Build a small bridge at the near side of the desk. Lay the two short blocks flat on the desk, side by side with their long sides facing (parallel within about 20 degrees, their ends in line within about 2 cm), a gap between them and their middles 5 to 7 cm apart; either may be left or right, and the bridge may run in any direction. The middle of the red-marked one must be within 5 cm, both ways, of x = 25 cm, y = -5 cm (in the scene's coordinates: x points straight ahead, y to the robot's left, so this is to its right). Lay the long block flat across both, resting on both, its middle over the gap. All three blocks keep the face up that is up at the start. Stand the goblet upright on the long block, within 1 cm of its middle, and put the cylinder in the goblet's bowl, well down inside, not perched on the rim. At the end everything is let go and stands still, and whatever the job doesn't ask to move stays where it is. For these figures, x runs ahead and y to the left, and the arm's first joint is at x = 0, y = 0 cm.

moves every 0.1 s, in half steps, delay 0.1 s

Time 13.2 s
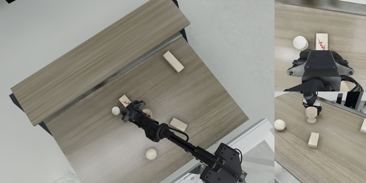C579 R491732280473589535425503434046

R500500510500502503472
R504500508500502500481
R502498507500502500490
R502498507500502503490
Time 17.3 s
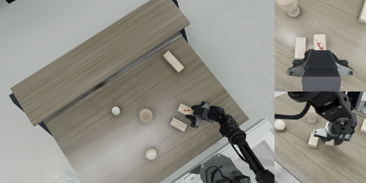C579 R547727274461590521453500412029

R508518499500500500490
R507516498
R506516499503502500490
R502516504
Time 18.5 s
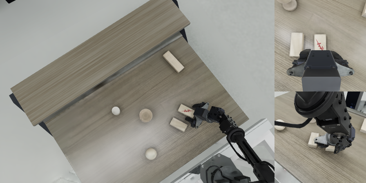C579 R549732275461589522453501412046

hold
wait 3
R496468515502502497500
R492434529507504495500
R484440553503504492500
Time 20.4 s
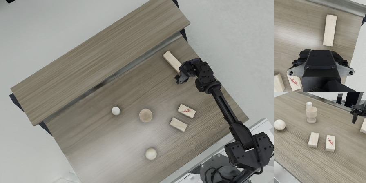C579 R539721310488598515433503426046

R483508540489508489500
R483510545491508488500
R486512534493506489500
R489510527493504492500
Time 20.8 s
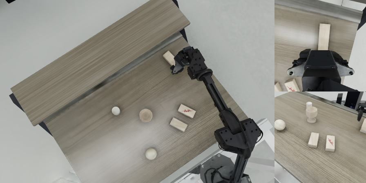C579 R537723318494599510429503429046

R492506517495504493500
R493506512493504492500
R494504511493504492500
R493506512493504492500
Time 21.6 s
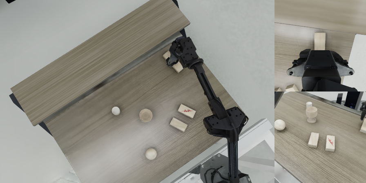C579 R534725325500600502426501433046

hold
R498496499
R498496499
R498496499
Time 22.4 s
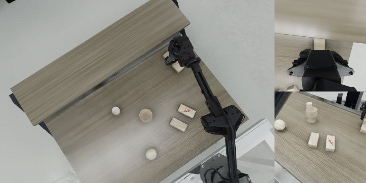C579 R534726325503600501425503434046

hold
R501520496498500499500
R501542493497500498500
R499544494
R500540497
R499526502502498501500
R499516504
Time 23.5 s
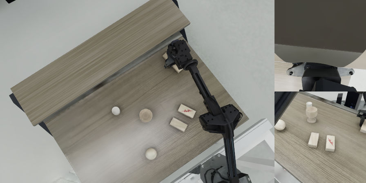C579 R534733325504600500425503434029

R500502500502498501488
R499502502502500501488
R498474506503500502490
R497442510508500503490
R499440504
R501440498500500500490
R502464497
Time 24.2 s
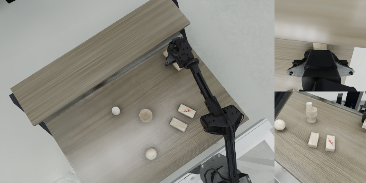C579 R533727325503600501425503434029

R500486500
R500494500
R500494500
R501494498
R500494500
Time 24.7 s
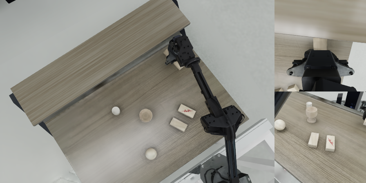C579 R533724325503600501425503434029

hold
hold
hold
hold
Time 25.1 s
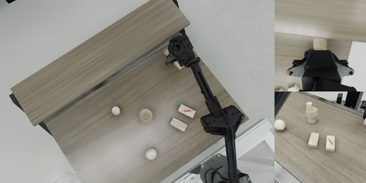C579 R533724325503600501425503434029

R508496471500514500490
R514494443498530499490
R512490433500534500490
R505488438504534501490
R504492440504534501490
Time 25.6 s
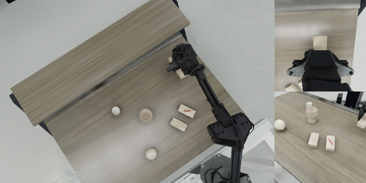C579 R536723315504600498413503451029

R504494440503534500490
R506494441504536501490
R506494441504536501490
R506494441504534501490
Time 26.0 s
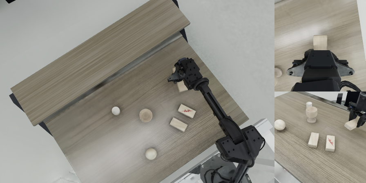C579 R538722303504600497403504477029

R506494441504534501490
R506496441504534501490
R506498441504534501490
R506500441504534501490
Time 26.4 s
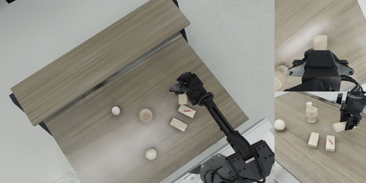C579 R539722291504600497400504504029

R506498441504534501490
R506500441504534501490
R506502441504534501490
R506506447503532500490
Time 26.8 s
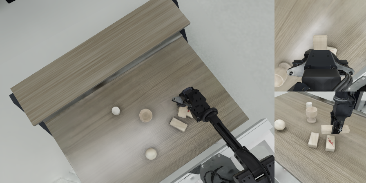C579 R541722279503600497405504531029

R503510454503526500490
R503510464503520500490
R501516476503512500490
R500520487503508500490
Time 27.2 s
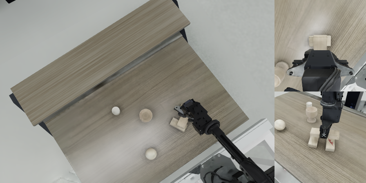C579 R542723271503600497412505548029

R500520490500506500490
R501520493500506500490
R501518493
R500520497
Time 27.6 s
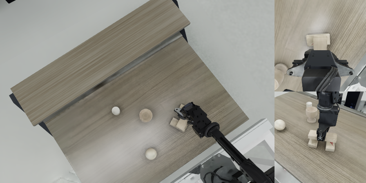C579 R542726270503600498415504552029

R497520500502502501490
R496518502
R498512499502500501518
R500508497500500500518
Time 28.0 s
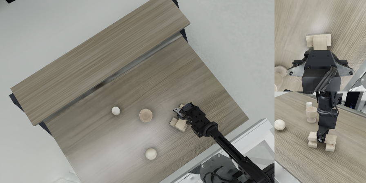C579 R541728270502600498415503553031

R501506498500500500514
R500506497
R500504497
hold
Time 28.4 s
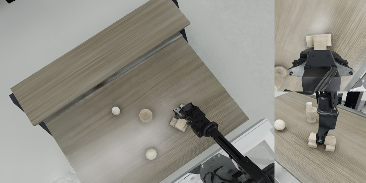C579 R541728270502600499415503553045

hold
hold
hold
hold
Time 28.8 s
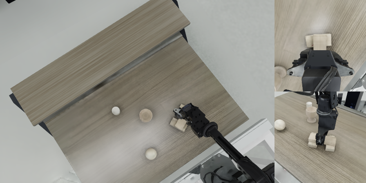C579 R541729270502600498415503553045

hold
R492468507503496502500
R486434512505492507500
R456420511503478505511
R429420516505468504511
R417450506502464501507
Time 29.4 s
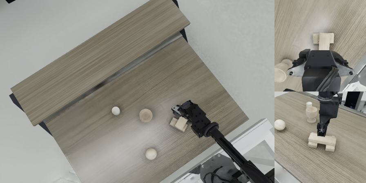C579 R537719272501600501411501546051

R418474501498468499500
R431492497495472496500
R436498498497474498500
R443500498498476496500
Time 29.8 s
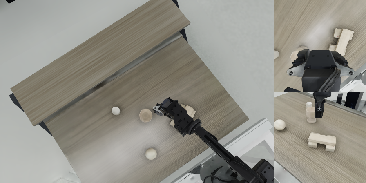C579 R522714273501600501404501527054

R450502499498478496500
R458500498497482498500
R476500499498488499500
R481500498498490499500
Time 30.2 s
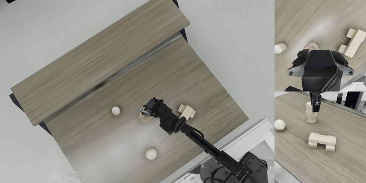C579 R513715273502600500401502516054

R482500496498490499500
R481500498498490499500
R482500496498490499500
R484500498498490499500
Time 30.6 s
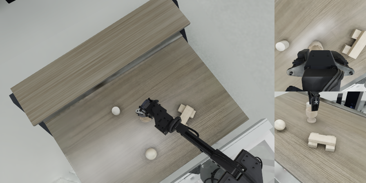C579 R509715272502600500401502510054

R486500499498492499500
R486500499498492499500
R492498497498494499500
R497496498
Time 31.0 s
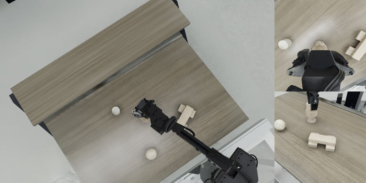C579 R506716272502600500400502506054

R500496500
R500496500
R500494500
R500494500
R500496500
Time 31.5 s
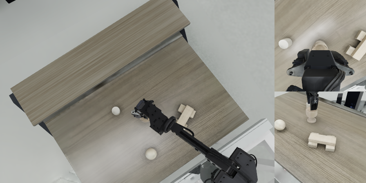C579 R506716272502600500400502505054

hold
hold
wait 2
R502508497498486499500
R504520495497472498500
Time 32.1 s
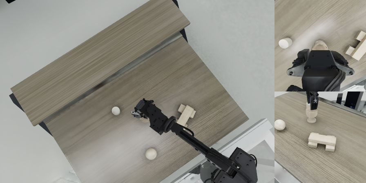C579 R506716272503600500400503502054

R502524497498468499500
R501520498497466500500
R501524498499480502500
R501526498
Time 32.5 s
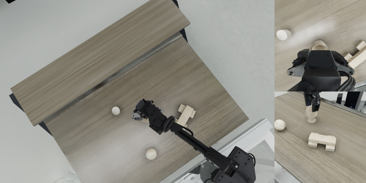C579 R506718272504600500402504480054

R501526498
R502522501
R503522500
R501516498
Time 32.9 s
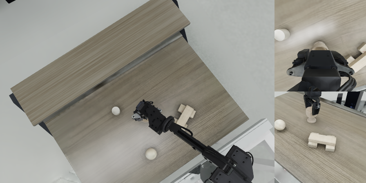C579 R506722272504600500402503478054

R499514502
R498516503
R498516503502500501500
R499510502503500502487
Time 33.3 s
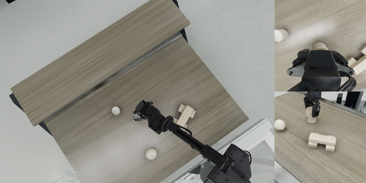C579 R506724272504600500402504478054

R500504500502500501487
R501504498500500500491
R500502500500500503494
R500502500500500503494
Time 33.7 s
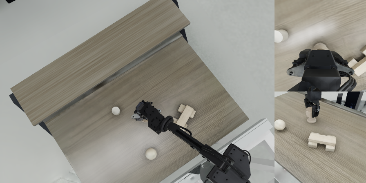C579 R506725272503600500402503478047

R500504500500500500494
R500502500500502500504
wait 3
R505466504503504502500
R508430506505508504500
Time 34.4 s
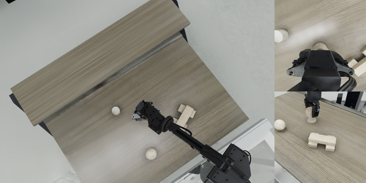C579 R506725272503600500403503478047

R533432500503514502500
R557448496502518501500
R573458494498520499500
R557474496497516498500
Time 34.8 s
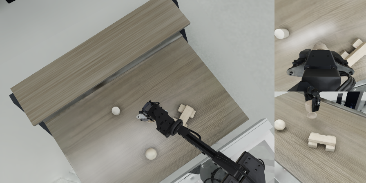C579 R512716271501600502401502484047

R557480499498516499500
R570484499498520499500
R578484501500522500500
R573488501500520500500
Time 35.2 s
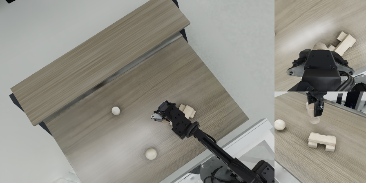C579 R524713270503600500400503494047

R563494501500518500500
R550494501500516500500
R540494504500512500500
R532496505502510501500
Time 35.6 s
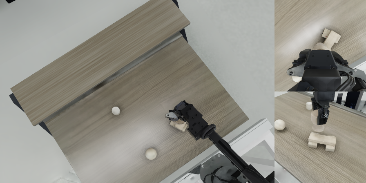C579 R535713269504600499400504505047

R523496503502506501500
R518500504
R513502506502504501500
R513506506502506501500
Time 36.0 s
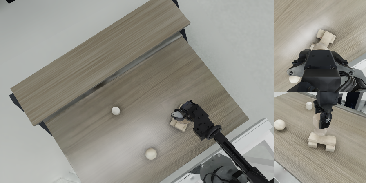C579 R539713269504600499400504508047

R515506507502506501500
R516506505502506501500
R515506504
R510500503
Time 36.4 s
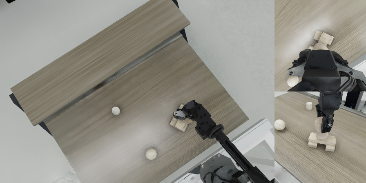C579 R541715270503600499401503511047

R505496504
R502494504
R502494504
R503496502
R503496502
R502496501
